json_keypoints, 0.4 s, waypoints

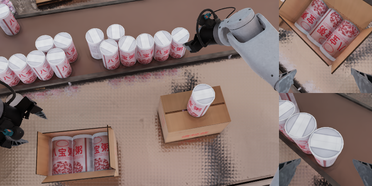R 631 -256 165, 49 37 -79, 61 -79 1, 77. L 371 281 255, -5 -37 -93, -60 75 -27, 81. Camera 91 34 1060, 38 -7 -92, -19 -98 0
{"right": {"points": [571.9, -300.0, 259.3, 601.3, -217.1, 164.4, 660.3, -293.9, 165.0]}, "left": {"points": [376.8, 325.1, 366.1, 340.6, 319.0, 241.2, 401.5, 243.1, 268.1]}}

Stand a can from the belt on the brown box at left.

{"right": {"points": [577.7, -294.6, 247.9, 607.9, -212.1, 153.3, 665.7, -288.2, 153.6]}, "left": {"points": [376.9, 326.3, 366.3, 340.5, 320.8, 241.2, 402.3, 244.0, 268.3]}}
